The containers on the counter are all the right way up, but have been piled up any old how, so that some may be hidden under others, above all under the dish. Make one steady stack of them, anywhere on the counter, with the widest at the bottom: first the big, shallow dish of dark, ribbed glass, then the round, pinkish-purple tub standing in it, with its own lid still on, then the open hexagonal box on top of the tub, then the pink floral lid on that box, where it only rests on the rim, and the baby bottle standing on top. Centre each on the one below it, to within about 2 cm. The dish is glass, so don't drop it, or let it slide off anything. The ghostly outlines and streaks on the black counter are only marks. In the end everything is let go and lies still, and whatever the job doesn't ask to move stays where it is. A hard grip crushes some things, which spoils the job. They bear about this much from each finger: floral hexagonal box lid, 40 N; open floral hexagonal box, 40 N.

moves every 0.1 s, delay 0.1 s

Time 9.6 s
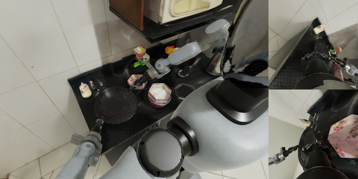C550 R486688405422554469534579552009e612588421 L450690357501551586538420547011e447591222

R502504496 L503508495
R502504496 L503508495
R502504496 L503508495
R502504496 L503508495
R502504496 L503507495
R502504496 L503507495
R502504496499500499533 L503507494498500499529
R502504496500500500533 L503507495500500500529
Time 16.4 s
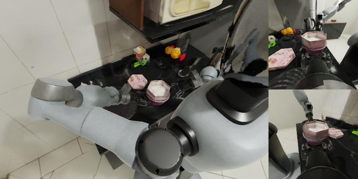C550 R551687395416553488486501599071e686616363 L529687390580551531536499407070e435582312

R449466487501496503500 L461470489501499499500
R445470488501496503500 L457475490501498499500
R441477487500496503500 L453484489500497499500
R439483488500496503500 L450489490501497500500
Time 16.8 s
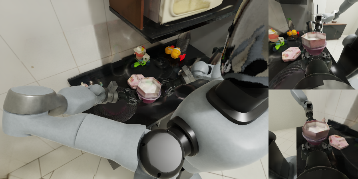C550 R532677391417553484482501598070e675632368 L509675385580550534539499408070e430575296

R437488487500496503500 L449494490501498500500e494506468
R437492487500496503500 L448497490501498500500e496509472
R438498486500496503500 L449503490501497499500
R440502486500496502500 L451507490
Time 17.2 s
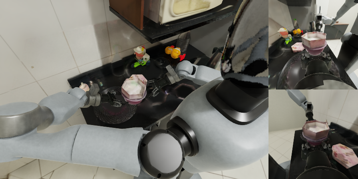C550 R508675388417553480477500597070e655648376 L486674381578550538543500410070e428576284

R443510486499496502500e449518516 L454515491500498500500
R444516487499496502500e451514514 L455521492500498500500
R455520487499497501500 L466523493500498499500
R464519489 L474523496e499520506
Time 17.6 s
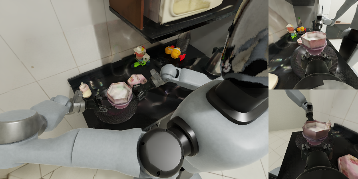C550 R489681385418552477474501596071e637655381 L468680377577550540547500412070e427580282

R479513493 L489514500e500515505
R488506494500498502500 L498508502
R494500496e497498505 L504501504
R496498495e498498504 L505498503
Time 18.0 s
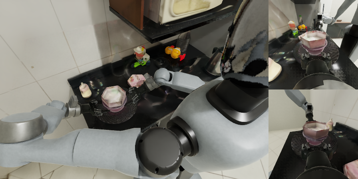C550 R481688383418552476472500596071e629658381 L459688375576551541548500412070e427586283

R497496495 L507496503
R497497495 L507496503
R497497495 L507496503
R497497495 L507496503
R497497495 L507496503
R497497495 L507496503
R498498495501499500500 L507498503501501501500
R499500495502499499500 L508499502501501503500
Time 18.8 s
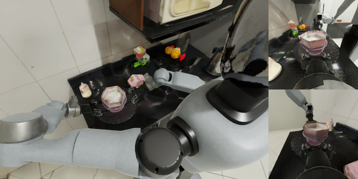C550 R480688383418552476472500596071e629657382 L459688375575551541548500412070e427586283

R499501494503499498500 L509500501501501506500
R500503493505499497500 L509501501501501507500
R500504494505499497500 L510501501501501506500
R500504493504499497500e499493510 L509502500501501505500
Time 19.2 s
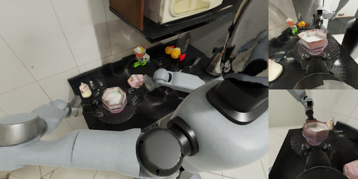C550 R481690382420557479472496596071e628657384 L460691375570558541548505412070e427583281

R500505494502499498500e500493509 L509502501
R499504495 L508502502
R498504495 L507502502
R498503495 L506501503
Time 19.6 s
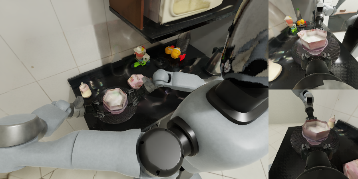C550 R482693382422560481472494596071e628655386 L460693374568561542548507412070e427582280

R498500495 L506500503
R498500495e500498502 L506498503
R498500495e500498503 L506497502
R499500495 L507497502
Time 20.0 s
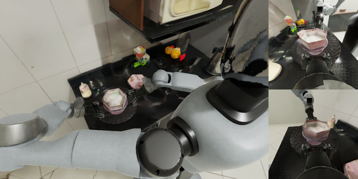C550 R481693382422560481472494596070e629655386 L460694374568561542548507412070e427583281

R499500495 L507497502
R499499495 L507497502
R499499495 L507497502
R499500495 L507497502
R501499498 L502498500
R503497501500500500500 L497498497500500500500
R507495503 L489493493
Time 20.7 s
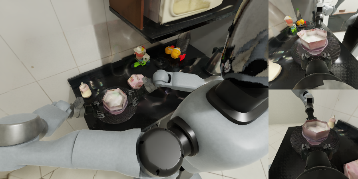C550 R482693382422559480471494596070e629654387 L460694374568560542547507412070e427583280

R510493504 L484487491
R515489506 L476476490
R520486505e520485508 L471466490
R524482510500501500500e525481509 L467455497499500501500
